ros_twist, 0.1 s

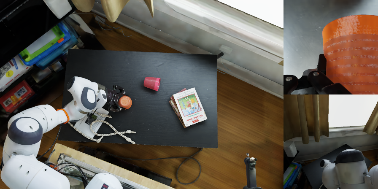R 431 108 70, 11 -70 -71, 99 13 3, 69. Camera 244 -82 1485, 18 8 -98, 35 -94 -2

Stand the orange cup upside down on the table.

twist: {linear: {x: -0.001, y: 0.001, z: -0.025}, angular: {x: -0.04, y: -0.01, z: -0.01}}
gripper: {position: 0.029}
